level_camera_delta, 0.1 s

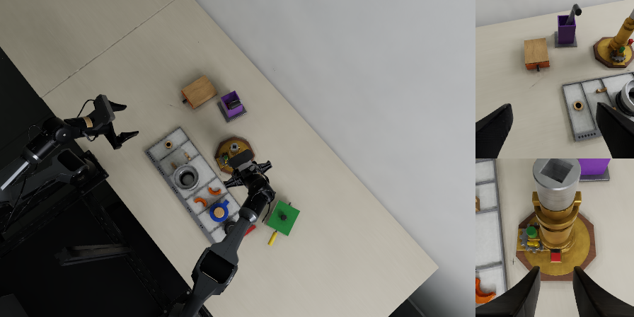R 20 1289 234, -23 84 50, 91 0 42, 33. L -338 1158 355, 67 66 34, 44 1 -90, 87. Camera 1387, 0 98 20, 100 0 0

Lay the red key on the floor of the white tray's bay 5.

R495516510500500500499 L500500500500500500501
